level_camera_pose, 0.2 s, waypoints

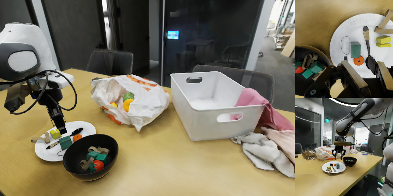R -317 362 462, 4 100 1, -56 1 83, 51. Camera 457, -1 47 88, 100 2 0
R421590366504600501444501583051

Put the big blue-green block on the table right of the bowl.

R419592365501600500442500582050
